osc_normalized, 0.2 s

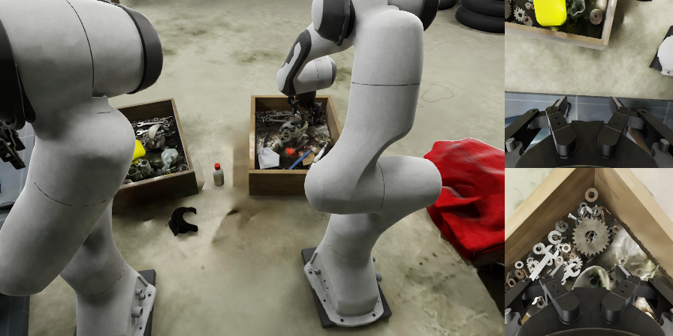R 592 -347 91, 10 -8 -99, -78 -63 -3, 85. L 292 503 273, 0 0 -100, -94 -34 -1, 70. Camera -356 -4 794, 70 -10 -71, -14 -99 0

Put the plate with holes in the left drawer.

[-0.002, 0.001, -0.034, 0.000, 0.000, 0.000, -1.00, 0.000, 0.000, 0.000, 0.000, 0.000, 0.000, -0.64]
